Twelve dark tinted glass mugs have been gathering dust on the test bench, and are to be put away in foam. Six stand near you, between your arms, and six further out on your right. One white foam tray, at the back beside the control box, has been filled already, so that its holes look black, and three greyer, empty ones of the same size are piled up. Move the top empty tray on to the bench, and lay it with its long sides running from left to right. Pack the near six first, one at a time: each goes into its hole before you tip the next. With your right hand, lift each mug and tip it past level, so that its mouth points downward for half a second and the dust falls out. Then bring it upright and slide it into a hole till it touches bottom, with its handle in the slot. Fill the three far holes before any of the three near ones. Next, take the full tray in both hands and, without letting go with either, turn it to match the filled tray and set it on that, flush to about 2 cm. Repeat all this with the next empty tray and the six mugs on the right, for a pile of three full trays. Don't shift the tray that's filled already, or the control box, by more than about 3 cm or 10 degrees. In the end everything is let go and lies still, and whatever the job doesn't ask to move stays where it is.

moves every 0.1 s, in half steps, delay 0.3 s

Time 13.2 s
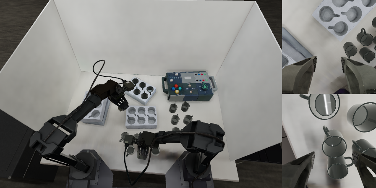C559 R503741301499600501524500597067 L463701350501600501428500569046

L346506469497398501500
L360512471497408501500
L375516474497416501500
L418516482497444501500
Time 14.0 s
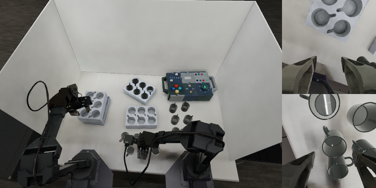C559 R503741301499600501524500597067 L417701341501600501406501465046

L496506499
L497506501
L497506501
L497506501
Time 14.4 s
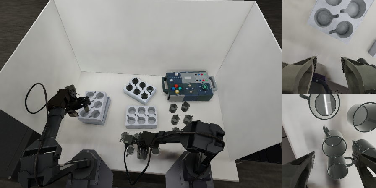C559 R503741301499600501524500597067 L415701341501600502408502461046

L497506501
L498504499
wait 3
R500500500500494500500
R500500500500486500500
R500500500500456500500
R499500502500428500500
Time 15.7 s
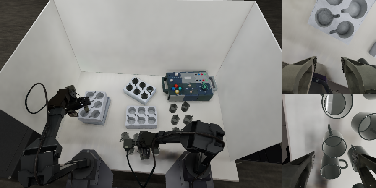C559 R503741302499600501481499598067 L415702341501600502408502461046

R499518502499446502500
R499532502499472502500
R500538500500490500500
R501540498
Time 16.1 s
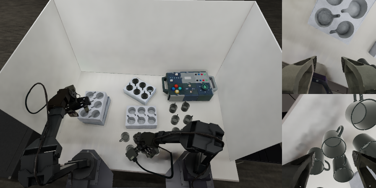C559 R502742302499600501434499575067 L415702341501600501408502461046

R503528499
R503516499
R504508498498502499490
R503504499498502499490
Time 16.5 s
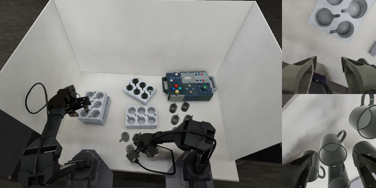C559 R502748302498600501428498569067 L415702341501600501408502461046

R504502498498500499494
R504500498
R504500498
hold
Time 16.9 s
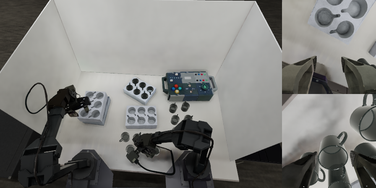C559 R502749302498600501428498569058 L415702341501600501408502461046

R503500499500500500478
R500500500500500500478
R500500500500500500488
R500500500500500500489
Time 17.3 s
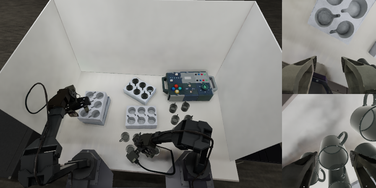C559 R502749302498600500428499569053 L415702341501600501408502461046

R500500500500500500489
R500492500
R500484500
R499452502
R497424501
R489412505503504507490
R478412511505510513490
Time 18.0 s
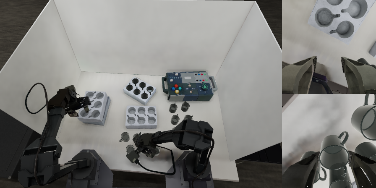C559 R503748302499600500428499569048 L415702341501600501408502461046

R441430530511532537490
R412450546517552556490
R384448566515568581490
R377440573512574596490
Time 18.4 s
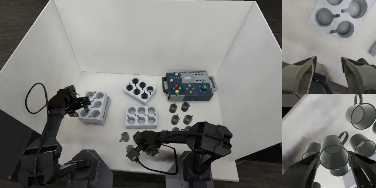C559 R502735303495600501431495573048 L415702341501600501408502461046

R382418579502576606490
R390400575497570610490
R408378573488564616490
R423366566486554619490
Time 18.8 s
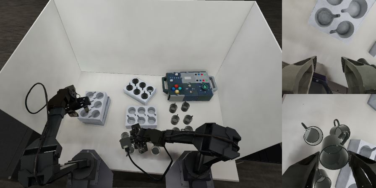C559 R481724315448583522485466593048 L415702340501600501408502461046

R444352553482540621490
R460346548478532623490
R485344536475518624490
R505344528476508627490
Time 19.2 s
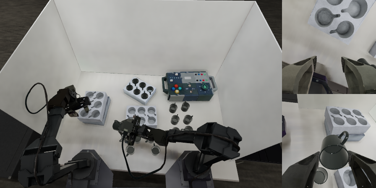C559 R468702326416535542539486591048 L415702340501600501408502461046

R527350514479496622490
R542358502484486618490
R541392497492484589490
R533420494498486567490
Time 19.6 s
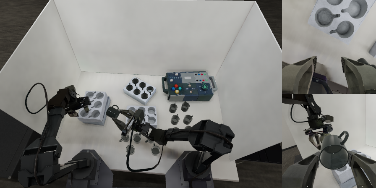C559 R467679332414483548542530586048 L415702340501600501408502461046

R516454494501490534490
R505474496503496517490
R498486499503498507490
R497490501501498506490
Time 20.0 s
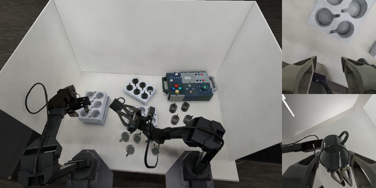C559 R475662331429444543512551585048 L415702340501600501408502461046

R497490501
R496490499
R497492498
hold
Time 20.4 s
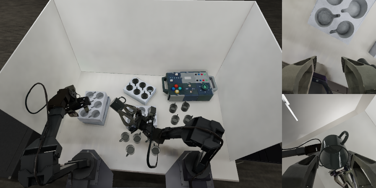C559 R475661331430443543511551585048 L415702340501600501408502461046

hold
hold
hold
hold
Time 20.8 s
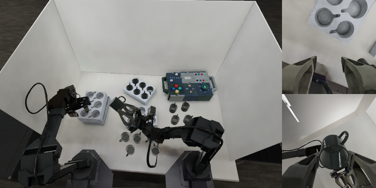C559 R475660331431442543510550586048 L415702340501600501408502461046

hold
R499504504496498499490
R499508509492498497490
R501530530471494492490
R506548551454492490490
R517570567433494488490
R525586573421496484490
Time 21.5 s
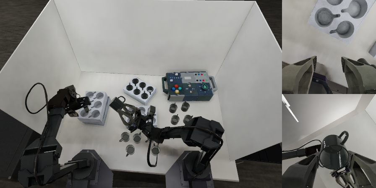C559 R474662333429446544508557582048 L415702340501600501408502461046

R535596573414502487490
R544598570412506490490
R552602562411512495490
R559602558410518496490
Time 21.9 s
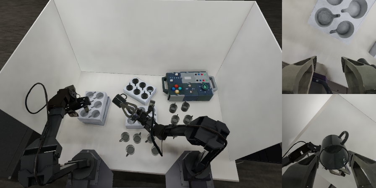C559 R477676346424475560509587548048 L415702340501600501408502461046

R566600548411526499490
R572600540411530502490
R577592533413538506490
R579586530415542507490
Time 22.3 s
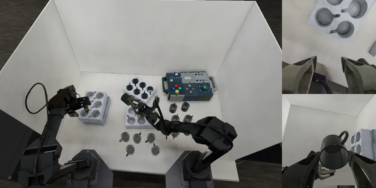C559 R486694357430514570510599491048 L415702340501600501408502461046

R581580520417548508490
R583578514418552506490
R583570504422558507490
R586564496423560505490
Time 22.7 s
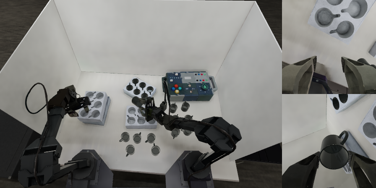C559 R498709362444545569498583444048 L415702340501600501408502461046

R570554490436554504490
R557544491447546502490
R538538497466526493490
R524534504478510490490
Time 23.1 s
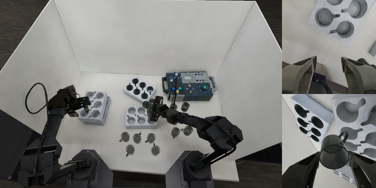C559 R512722363463574556468546417048 L415702340501600501408502461046

R514526507487502491490
R510518507490500493490
R506510502495500494490
R504506501
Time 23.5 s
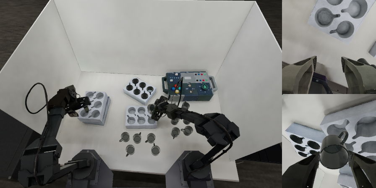C559 R519728363473585544455529416048 L415702340501600501408502461046

R503504499
hold
hold
hold
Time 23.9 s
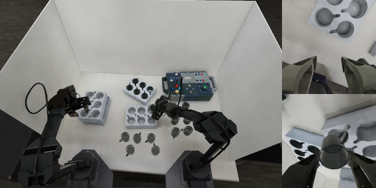C559 R520730363475587542455528415048 L415702340501600501408502461046

hold
hold
R497500498
R492500497499500502490
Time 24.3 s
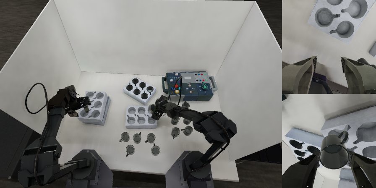C559 R520730363475587542455528415048 L415702340501600501408502461046

R489506495494502501490
R487510494492502502490
R487516494491500499490
R491518496491500496490
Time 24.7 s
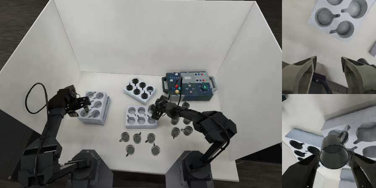C559 R520730363476588541454527415048 L415702340501600501408502461046

R492516497491498496490
R495512497491498496490
R497510498492498494490
R499508497492498494490
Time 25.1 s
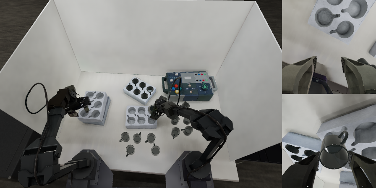C559 R519733363477590537453523415048 L415702340501600501408502461046

R499504494490498493490
R499502494489498495490
R499502494487500494490
R502502494486500493490
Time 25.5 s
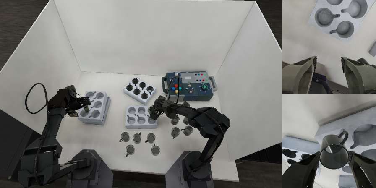C559 R519735363480593532454520413048 L415702340501600501408502461046

R502502494484498491490
R502504494482498490490
R501504496482500490490
R499504497481500489490
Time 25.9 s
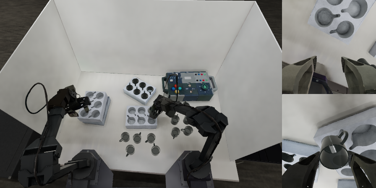C559 R519735363484596524455514412048 L415702340501600501408502461046

R499504497481500489490
R499506497479500488490
R496506499481500489490
R494506501481500489490
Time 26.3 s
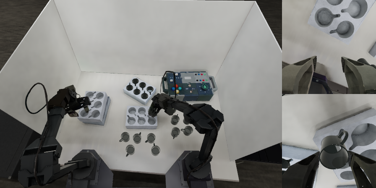C559 R519736363489598515456508411048 L415702340501600501408502461046

R493508503484498491490
R492512504487498494490
R492514504491500496490
R492514504
